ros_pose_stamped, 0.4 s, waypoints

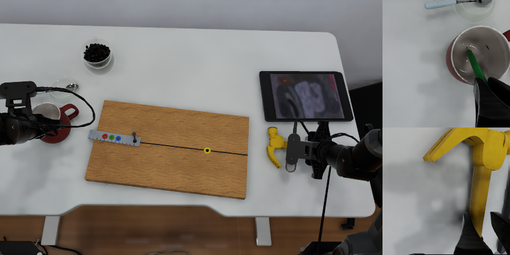R 319 -363 26, 48 -3 -87, 87 -8 49, 34. L 330 325 107, 40 4 -92, 10 -100 0, 8. Camera -10 -8 844, 42 -4 -91, -1 -100 4
right_pose: {position: {x: 0.3189, y: -0.3626, z: 0.0263}, orientation: {x: 0.713, y: 0.655, z: 0.173, w: 0.181}}
right_gripper: {position: 0.0338}
left_pose: {position: {x: 0.3298, y: 0.3249, z: 0.1068}, orientation: {x: -0.978, y: -0.047, z: -0.205, w: 0.010}}
left_gripper: {position: 0.0084}

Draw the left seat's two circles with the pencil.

right_pose: {position: {x: 0.3115, y: -0.3569, z: 0.0502}, orientation: {x: 0.717, y: 0.655, z: 0.166, w: 0.172}}
right_gripper: {position: 0.0349}
left_pose: {position: {x: 0.3246, y: 0.3263, z: 0.1369}, orientation: {x: -0.980, y: -0.026, z: -0.196, w: 0.010}}
left_gripper: {position: 0.0000}
